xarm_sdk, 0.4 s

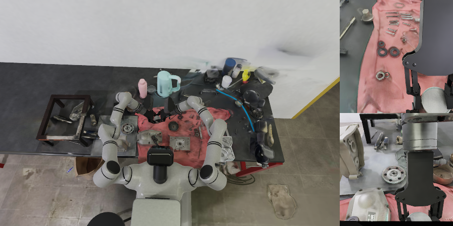R 429 49 114, 0 71 -71, 100 0 0, 39. L 430 65 87, 0 -54 -84, -100 0 -1, 39. Camera -149 -36 1264, 47 0 -88, 3 -100 2
right.set_servo_cartesian([429.5, 49.1, 114.0, -180.0, -44.9, 89.7])
right.set_gripper_position(528)
left.set_servo_cartesian([430.1, 65.4, 87.3, -179.6, -32.9, -90.4])
left.set_gripper_position(529)

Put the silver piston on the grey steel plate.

right.set_servo_cartesian([429.5, 48.9, 113.8, -180.0, -44.8, 89.7])
right.set_gripper_position(792)
left.set_servo_cartesian([429.8, 65.3, 86.9, -179.9, -32.9, -90.2])
left.set_gripper_position(0)
